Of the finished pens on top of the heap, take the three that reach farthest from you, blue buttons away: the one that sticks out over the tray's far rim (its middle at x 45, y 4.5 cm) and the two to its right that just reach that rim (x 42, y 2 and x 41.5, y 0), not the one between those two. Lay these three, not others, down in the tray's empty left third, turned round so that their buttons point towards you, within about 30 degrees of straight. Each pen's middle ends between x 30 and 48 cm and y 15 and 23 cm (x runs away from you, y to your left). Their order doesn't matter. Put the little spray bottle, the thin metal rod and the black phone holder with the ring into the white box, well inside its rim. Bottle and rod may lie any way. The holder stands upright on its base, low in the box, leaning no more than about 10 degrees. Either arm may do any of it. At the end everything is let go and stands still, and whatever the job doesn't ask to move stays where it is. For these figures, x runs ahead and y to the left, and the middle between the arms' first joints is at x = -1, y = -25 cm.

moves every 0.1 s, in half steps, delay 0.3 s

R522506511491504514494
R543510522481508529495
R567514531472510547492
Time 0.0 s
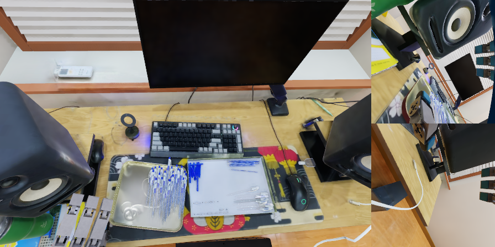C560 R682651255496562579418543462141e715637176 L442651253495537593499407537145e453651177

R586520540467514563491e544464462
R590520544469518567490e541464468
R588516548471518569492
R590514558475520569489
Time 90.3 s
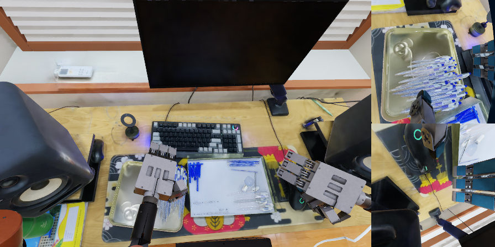C560 R604658285521588542553526419041e694643203 L488667283477595481463510592136e417607228

L498504500498504498500
hold
L498502500
L500504498
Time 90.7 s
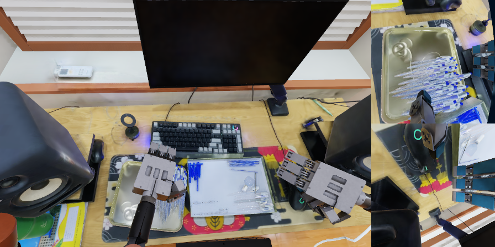C560 R604658285521588542553526419041e694643203 L488667283478596480465511593136e416607227

L500506498
L500506498
L500506498
L500504498
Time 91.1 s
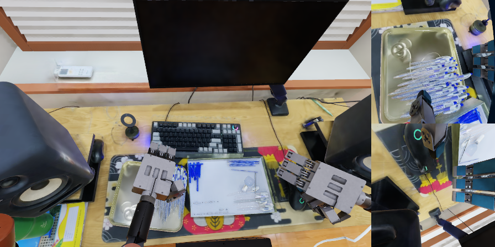C560 R604658285521588542553526419041e694643203 L487668283478596481465511593136e415607227

L500504496498502498500
L500504494
L500500500
hold
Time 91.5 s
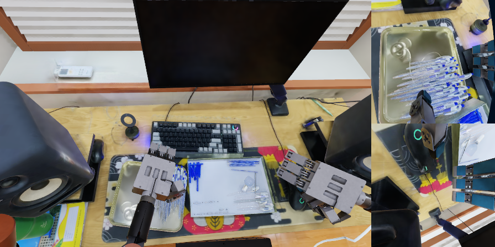C560 R604658285521588542553526419041e694643203 L487669283478596481466511593136e415607227

L500498498
hold
hold
hold
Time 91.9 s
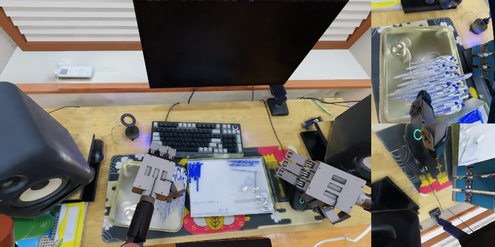C560 R604658285521588542553526419041e694643203 L487669283478596480466512593136e415607227

L498502498
L498500496
L500500496
L500502496
L500504496
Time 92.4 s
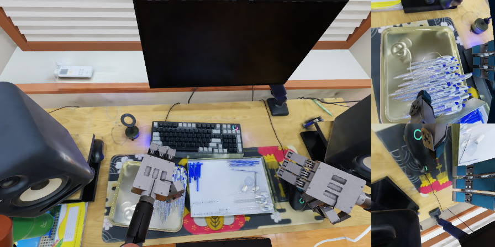C560 R604658285521588542553526419041e694643203 L487669283478596480466512593136e414607226

L500504496
L500502496
L500502496
L500504496
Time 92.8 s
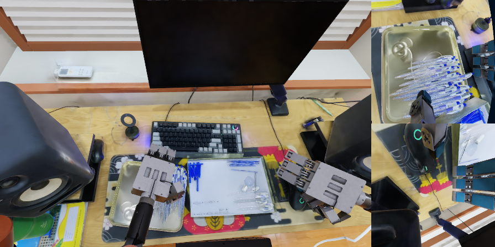C560 R604658285521588542553526419041e694643203 L487669282478596480466512593136e414607226

L500504496
L498504496
hold
hold
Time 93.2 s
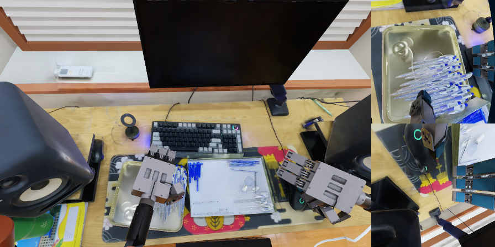C560 R604658285521588542553526419041e694643203 L487670281478596480466512593136e414607226

hold
hold
L498500500500502502500
L496498500500504504500
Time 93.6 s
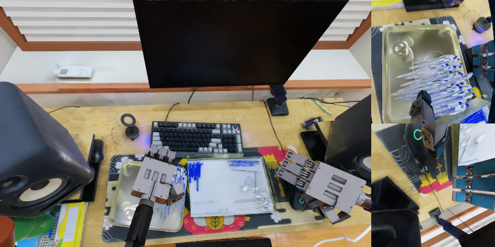C560 R604658285521588542553526419041e694643203 L487670281479596480466512593136e414607226

L496498502500504506500
L496498502500506506500
L496498502498506504500
L496498502
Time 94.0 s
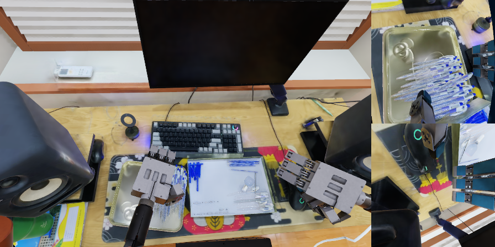C560 R604658285521588542553526419041e694643203 L487670281476595480468511594136e414607226

L498498500500502504500
L498498500500504506500
L498496502500506504500
L496496502500506506500
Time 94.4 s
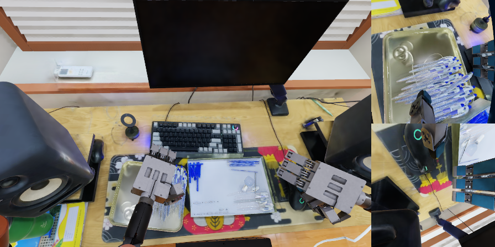C560 R604658285521588542553526419041e694643203 L486670281473594480470511595136e413605227

L496498502498504506500
L498498502498504504500
L496496502500506504500
L496496502500506506500
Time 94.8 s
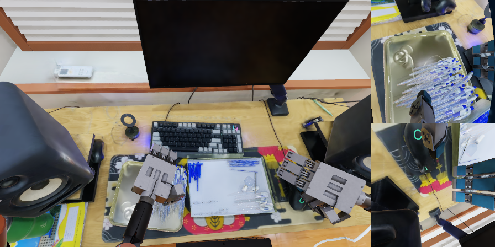C560 R604658285521588542553526419041e694643203 L485669281468593481473511596136e413604227

L496498502500506506500
L498498502498504504500
hold
hold
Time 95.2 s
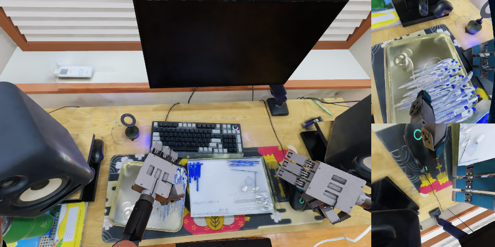C560 R604658285521588542553526419041e694643203 L484669281464591481477511597136e413601228

hold
hold
hold
hold
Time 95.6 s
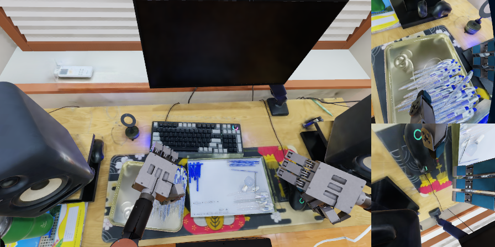C560 R604658285521588542553526419041e694643203 L484668282463591481477511597136e413601229

hold
hold
hold
L502500500502498498500
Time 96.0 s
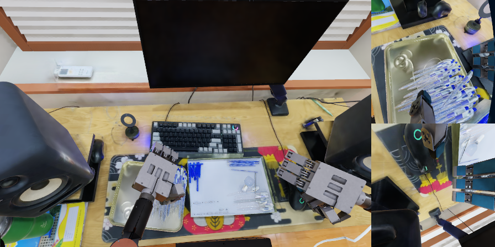C560 R604658285521588542553526419041e694643203 L484668282463591481477511597136e413600229

L502502498502496496500
L502504496502496496500
L504504498502494496500
L504504498502494496500
